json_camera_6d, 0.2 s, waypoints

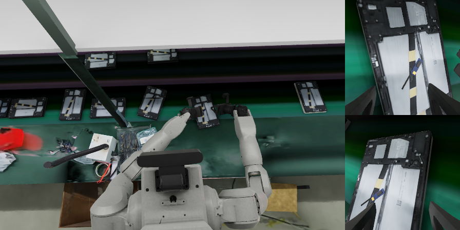R 295 -53 1351, -58 -17 79, 81 -17 56, 63. L 169 -22 1335, 44 -11 89, 88 -17 -45, 62. Camera 1296, -2 -38 -93
{"right": {"position": [0.295, -0.053, 1.351], "rotation": [-0.042, -0.970, -0.238, 0.811, -0.172, 0.559], "gripper": 0.063}, "left": {"position": [0.169, -0.022, 1.335], "rotation": [-0.203, -0.979, -0.022, 0.876, -0.171, -0.451], "gripper": 0.062}}

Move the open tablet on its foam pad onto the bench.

{"right": {"position": [0.297, -0.053, 1.350], "rotation": [-0.046, -0.971, -0.235, 0.814, -0.173, 0.555], "gripper": 0.063}, "left": {"position": [0.167, -0.023, 1.337], "rotation": [-0.203, -0.979, -0.021, 0.878, -0.172, -0.446], "gripper": 0.063}}
